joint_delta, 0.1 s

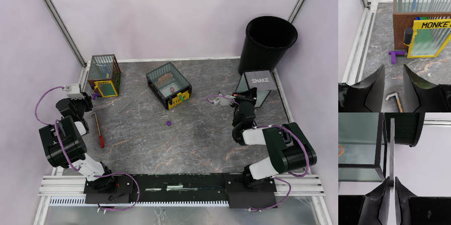R joints 12 85 18 66 30 -91, 368 -342 195, 95 -30 -1, 1 1 100, 6. L joints 29 92 31 48 25 6, 399 446 127, 98 6 -20, 6 -100 -1, 26. Camera -176 1 949, 50 4 -86, 0 -100 -4

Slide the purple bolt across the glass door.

R501498500500502500494 L501508490511498490500
